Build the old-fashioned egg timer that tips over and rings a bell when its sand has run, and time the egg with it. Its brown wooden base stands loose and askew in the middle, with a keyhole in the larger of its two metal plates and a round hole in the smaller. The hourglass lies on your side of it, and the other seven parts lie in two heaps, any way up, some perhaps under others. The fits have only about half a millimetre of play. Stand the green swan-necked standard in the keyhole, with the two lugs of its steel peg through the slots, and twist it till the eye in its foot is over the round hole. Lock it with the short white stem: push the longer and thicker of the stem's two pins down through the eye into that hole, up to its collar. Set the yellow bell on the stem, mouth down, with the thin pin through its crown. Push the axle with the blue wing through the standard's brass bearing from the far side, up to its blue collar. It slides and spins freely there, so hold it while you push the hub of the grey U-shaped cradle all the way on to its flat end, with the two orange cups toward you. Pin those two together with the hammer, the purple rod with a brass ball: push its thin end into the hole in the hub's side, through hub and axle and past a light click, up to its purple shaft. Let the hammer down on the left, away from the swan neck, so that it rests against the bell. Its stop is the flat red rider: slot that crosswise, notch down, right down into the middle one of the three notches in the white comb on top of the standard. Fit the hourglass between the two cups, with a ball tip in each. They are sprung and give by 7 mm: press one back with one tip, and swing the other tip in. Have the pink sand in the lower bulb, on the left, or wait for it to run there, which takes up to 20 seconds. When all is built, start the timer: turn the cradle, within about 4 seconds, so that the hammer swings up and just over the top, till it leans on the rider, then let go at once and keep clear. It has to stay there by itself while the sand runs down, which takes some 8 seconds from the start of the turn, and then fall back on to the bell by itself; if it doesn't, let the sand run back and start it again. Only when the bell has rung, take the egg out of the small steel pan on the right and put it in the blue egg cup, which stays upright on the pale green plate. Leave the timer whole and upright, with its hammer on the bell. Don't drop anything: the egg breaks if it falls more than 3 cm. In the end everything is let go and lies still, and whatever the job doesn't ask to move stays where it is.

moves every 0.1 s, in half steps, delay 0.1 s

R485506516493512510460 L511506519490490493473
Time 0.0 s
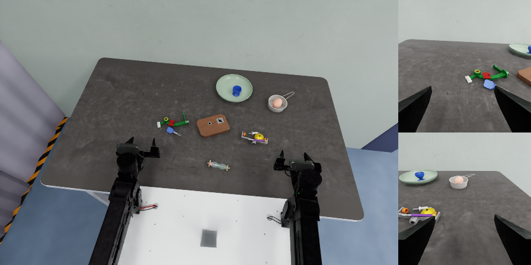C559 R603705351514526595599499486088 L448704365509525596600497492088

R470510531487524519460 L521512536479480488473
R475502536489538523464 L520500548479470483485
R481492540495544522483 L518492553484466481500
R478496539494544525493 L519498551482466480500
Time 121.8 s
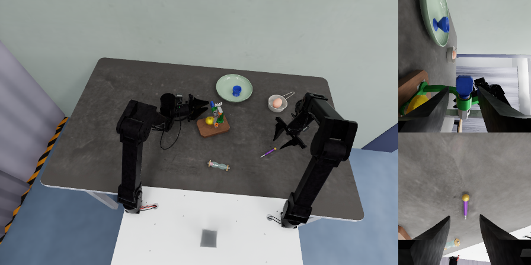C559 R593719366460589478551501414043 L517703408595508530508400502039

hold
hold
hold
R497514499499500498481
R494526496499500498481
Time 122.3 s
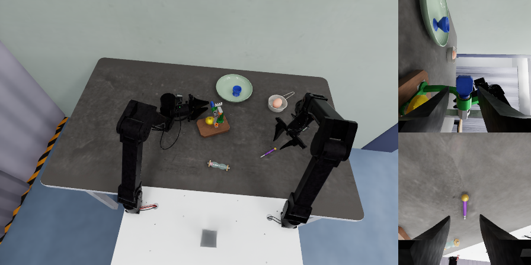C559 R593719366461589477551500414039 L517703408595508530508400502039

R493534499502500499489 L512500501
R494530501 L520500504502500499500
R495524503 L521502503
R493518503 L519504502
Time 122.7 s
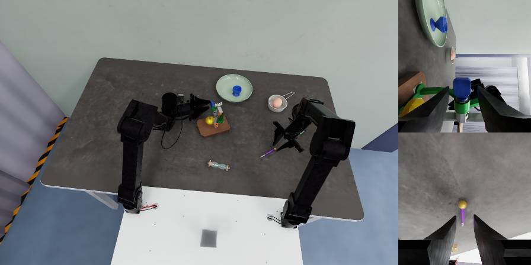C559 R592725364461589476551500414024 L519702409595507530508400501039

R493516503 L514502502
R493514503 L514504502
R493514503 L514506502500500500500
R495512503 L514506502
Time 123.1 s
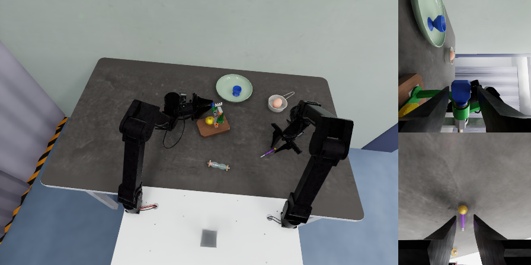C559 R591728364461589477552500414024 L522702409595507530507400500039

R495510503 L512506501
R495508503 L510504502
R495506503502502499476 L507504501498500501460
R497502503500502500476 L504504500498500501460
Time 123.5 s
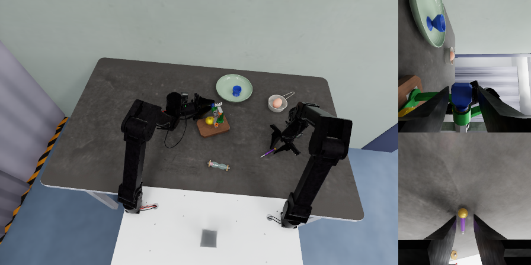C559 R591730364462589477552500414018 L523702410595507530507400500033

R498500505500502500490 L502502499500500500474
R498498505502502499494 L502502499500500500475
R498498505502500499494 L502502499500500500475
R500500504503500501495
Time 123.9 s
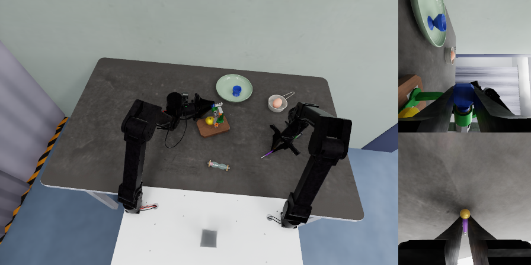C559 R590730364462589476551499414007 L524702410595507530508400500026

hold
hold
hold
hold
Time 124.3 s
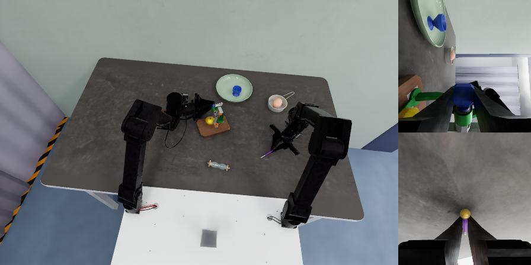C559 R590730364461589477551500414007 L524702410595507530508400500026

R500474500
R499450498
R487438495501498497495
R476444491502494495495
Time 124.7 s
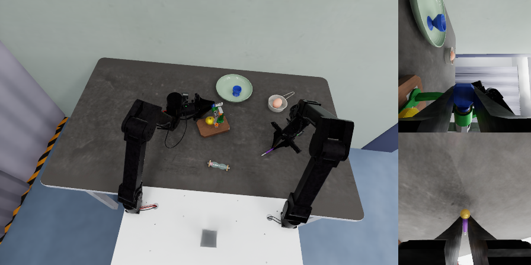C559 R590724365462590479551502414007 L524702410595507530507400500026

R453456493508488488495
R439466497514486483495
R457480498510492489495
R458488500511492486495
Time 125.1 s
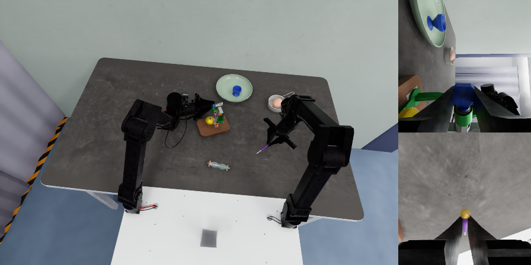C559 R581716365469594483559505419007 L524702410595507530507400500026

R450488501517486479495
R451486503515486484494
R454484506517488484494
R451484507520486477494
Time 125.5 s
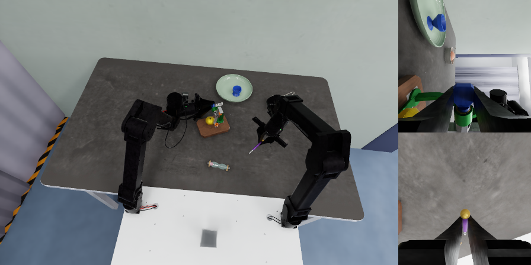C559 R572714365480597490566506425007 L524702410595507530507400500026

R457484507517488485494
R459484512517490484494
R452480516523486478494
R434474515527480477494
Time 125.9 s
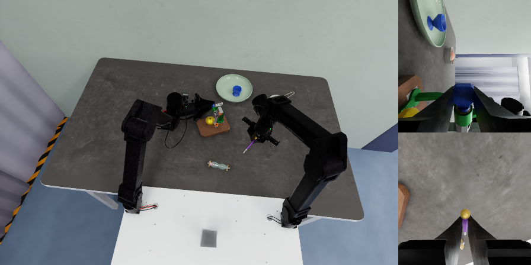C559 R562711366491600500574506433007 L524702410595507530507400500026

R440474517528480474494
R446474521529482473494
R446476521529482473494
R447474524528482474494
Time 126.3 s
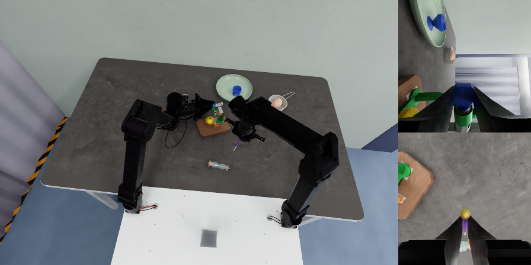C559 R549706368505598517585505447007 L524702410595507530507400500026

R450472525528480474494
R455474523529480473494
R456472525529478473494
R457472526529478473495
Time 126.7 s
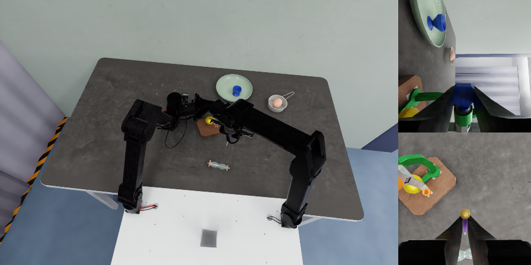C559 R539702372515592535592500460007 L524702410595507530507400500026

R458470528529478473495
R459470530529478473495
R461470531529478473494
R464470532531478472494
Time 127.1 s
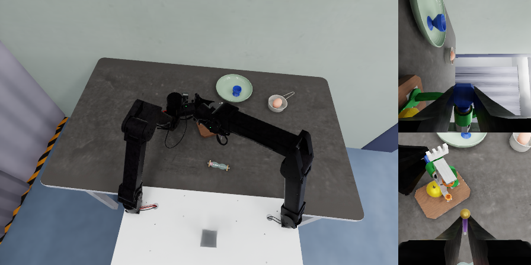C559 R530697376522582553596491474007 L524702410595507530507400500026

R463468535531478472495
R464466536531478472494
R466466536530478475494
R468466535530478475494
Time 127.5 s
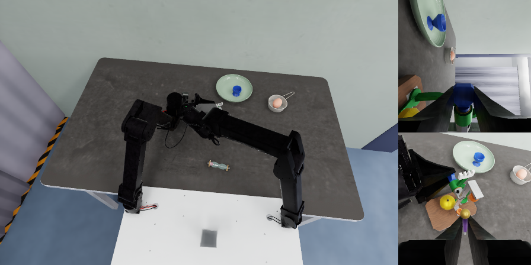C559 R523692382525567570597478487007 L524702410595507530507400500026

R468468535530478475494
R472470535531478472494
R473470537531478472495
R478470534527480477494
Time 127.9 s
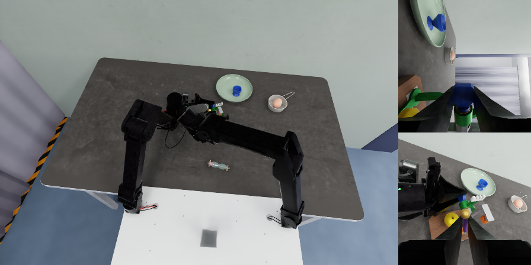C559 R517688388522550584593465497007 L524702410595507530507400500026

R485472529521484484494
R490478522518488487494
R496484515514494491494
R500490513509496496494
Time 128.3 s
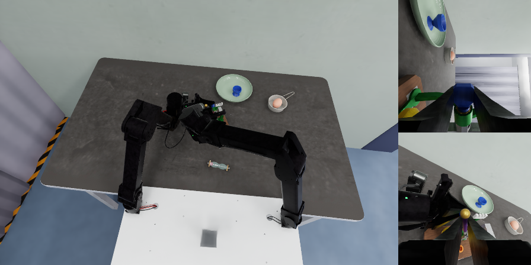C559 R515685392517537591589455502007 L524702410595507530508400500025

R504498514508498498494
R506504513508498498494
R503504512508496498494
R499498507504496500494
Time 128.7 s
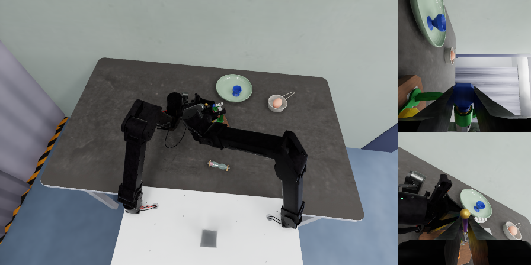C559 R516686394516533593587451502007 L524702410595507530508400500025

R497494503
R496494502
R496496502
R498496501
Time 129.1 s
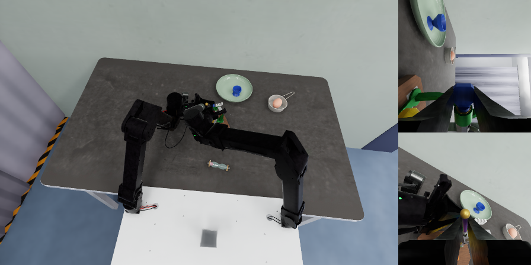C559 R516686395515532593587451503007 L524702410595507530508400500025

R498496501
hold
hold
hold
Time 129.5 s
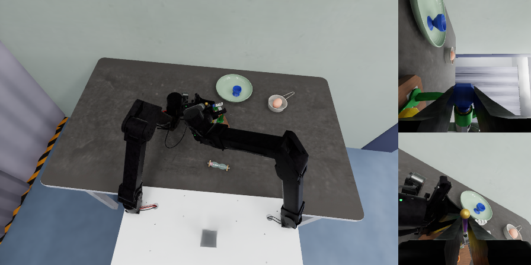C559 R515686395515532594588452503007 L524702410595507530508400500025

hold
R502502499502500499494
R503504497504498498494
R503502497
hold
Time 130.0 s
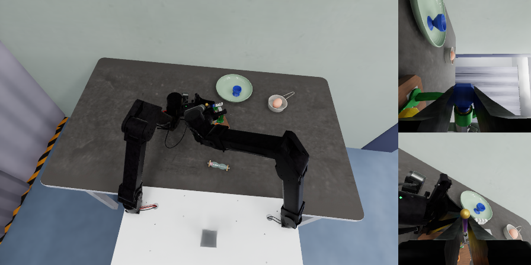C559 R516686395514531594587451503007 L524702410595507530508400500025

hold
hold
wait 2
R500502500
R503504501
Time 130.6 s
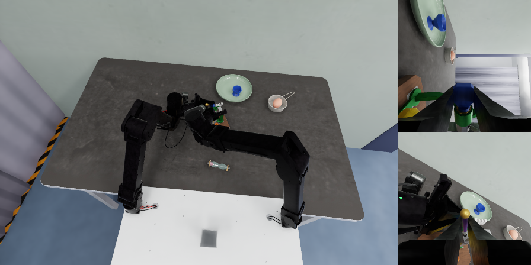C559 R516686394514530594587451503007 L524702410595507530508400500025

R505506502
R505508502
R504506505
R503506503
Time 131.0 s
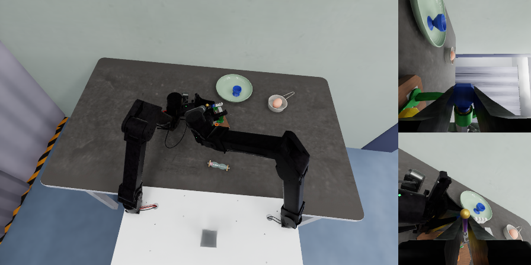C559 R516687394514530594587451503007 L524702410595507530508400500025

R503506503
R501504502
hold
hold
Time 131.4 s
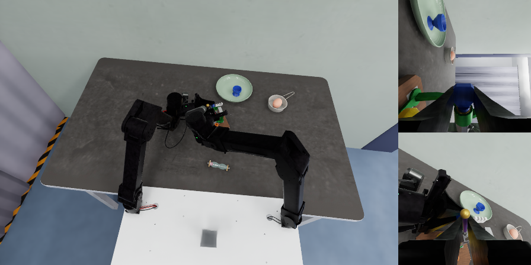C559 R517688395514530594587451502007 L524702410595507530508400500025

R503506501
R505510502502498499494
R508514503
R506512504
R505508502
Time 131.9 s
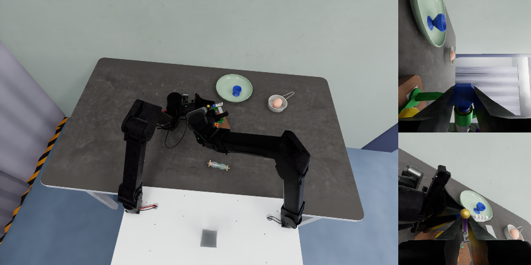C559 R518689395514529595587451503007 L524702410595507530508400500025

R505510502
R506514504
R505510502
R505512502
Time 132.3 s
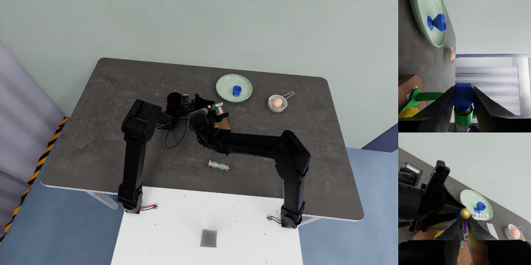C559 R519691395513529595587451503007 L524702410595507530508400500025

R508514503498502496494
R510516502
R507512501
R507512501
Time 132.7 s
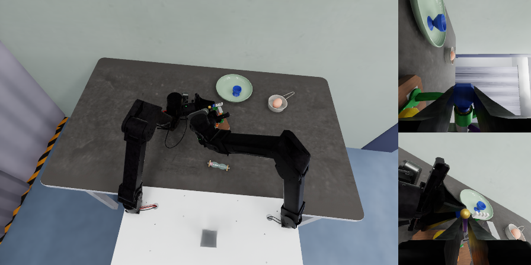C559 R519692395513529595587451503007 L524702410595507530508400500025

R507512501
R507512501
R507512501
R507512501
R507512501
R505510502
R505510502
R503504501499500498494
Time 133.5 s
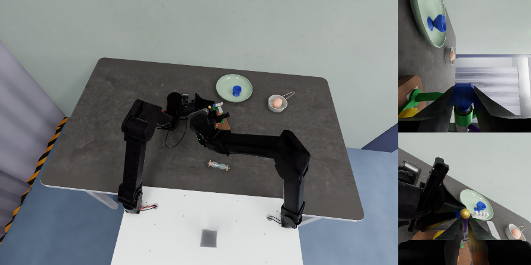C559 R519692396513528595588452502007 L524702410595507531508400500025

R499498498
R500500500500500500514
R500500500500500500514
R499500498500500500510
R490488498
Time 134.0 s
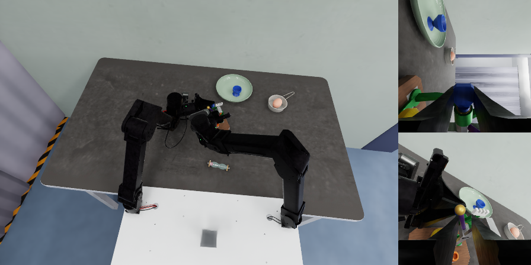C559 R520694396515530594586449502019 L524702410595507531508400500025

R489484496503498505500
R490486498503498505500
R494486501503500505500
R490486478503498505500
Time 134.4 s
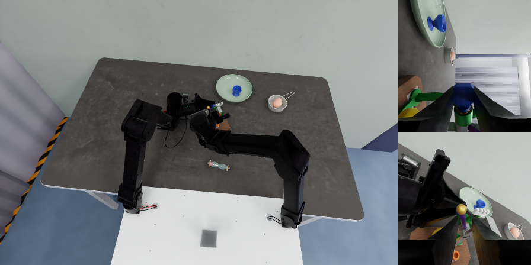C559 R520693395514529594586450503019 L524702410595507531508400500025

R487484453503498505500
R480498439504496509500
R480514437506492513500
R482528447508488523516
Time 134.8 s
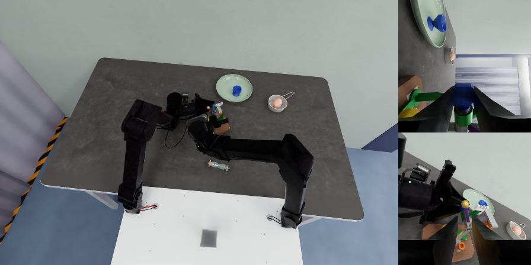C559 R516691387510528596589454504019 L524702410595507531508400500025

R483530453512486532516
R489532466515482537509
R495528474516480539500
R509522491518480538500
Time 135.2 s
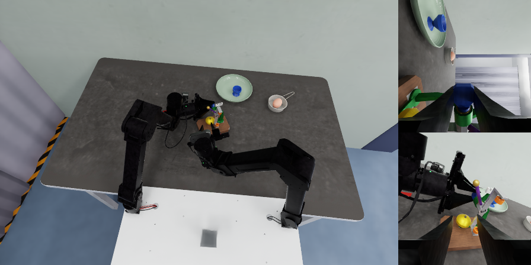C559 R514698378496521598595470510035 L524702410595507531508400500025

R520520500517478536500
R536514516517478536500
R542508525516478534500
R527502516511484524500
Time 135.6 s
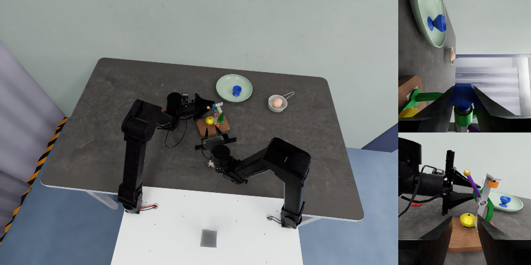C559 R520703379481509598598491520035 L524702410595507531508400500025

R520498515509488516500
R518502520507488515500
R524506524506490513500
R518504516504490509500
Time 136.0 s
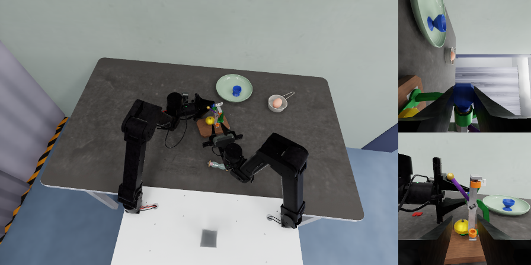C559 R526703384474501597597502526035 L524702410595507531508400500025

R509504514503492505500
R502504514
R497504512
R497504512500496500500
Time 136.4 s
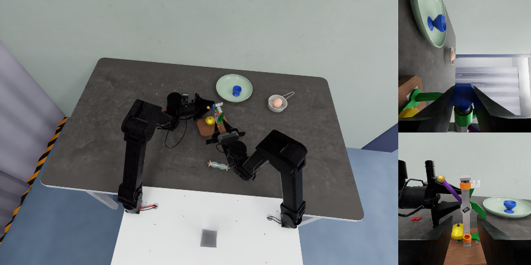C559 R528702387472498596596506529035 L524702410595507531508400500025

R498508514
R500508515498496501500
R500506509
R499510503
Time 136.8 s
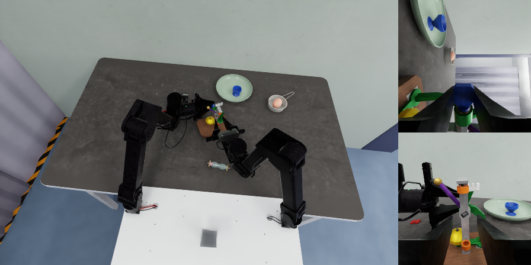C559 R528702390471497596595507530035 L524702410595507531508400500025

R497508499
R497508499
R497508499
R497506499
R499506498
hold
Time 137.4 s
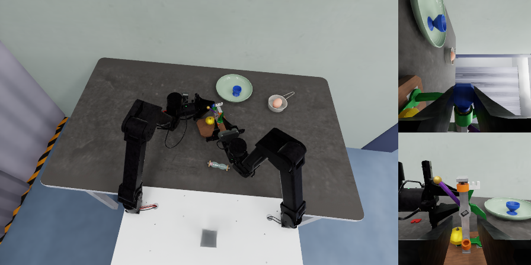C559 R527703390470497595595507530035 L524702410595507531508400500025

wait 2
R498502510501502497500
R493500519502502495500
R493498519
R496498515502502495500
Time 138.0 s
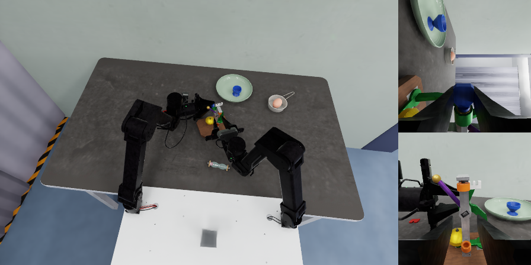C559 R527703392470498595595506530035 L524702410595507531508400500026

R496500515
R494500516502502495500
R494498516502502495500
R496498511
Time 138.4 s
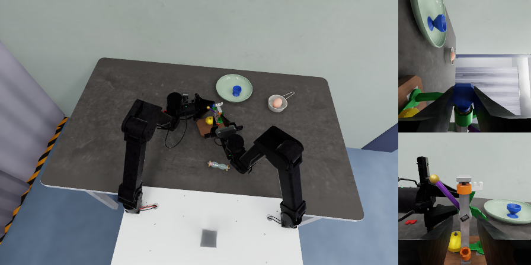C559 R526703395471498596596503529035 L524702410595507531508400500026

R499498507
R499500507
R498500505502500499465
R497500503502500499466
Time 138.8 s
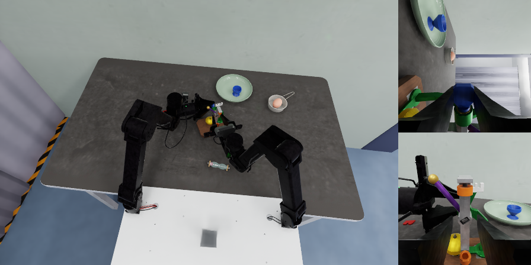C559 R525703396471498596596502529028 L524702410595507531508400500026

R499496503502500499480
R499496503502500499481
R499496503502500499481
R499496503502500499481
R500498500
R500498500
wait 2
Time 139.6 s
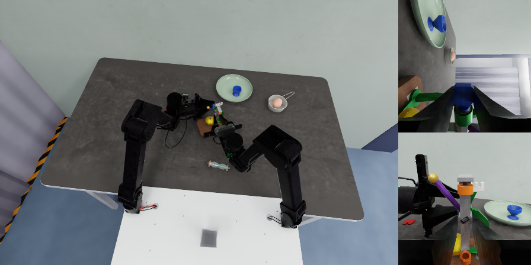C559 R525703396471497596596502529020 L524702410595507531508400500026

L500500500500500500514
L500500500500500500513
L500498500500500500510
L497494503
L497492503
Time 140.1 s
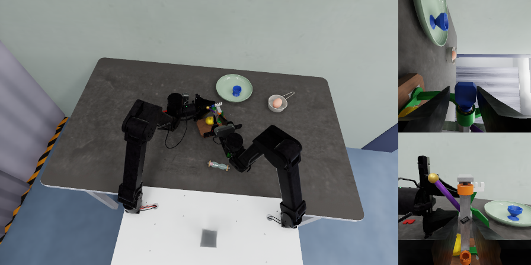C559 R525704396471497596596501529020 L524704409595508530508400502037

L497492503
L472494497
L449494490501500502500
R500500500502500486490 L434500495499500512500
R500500500504498470490 L432506501495500518500
R500502500508498459490 L430520506491500528518
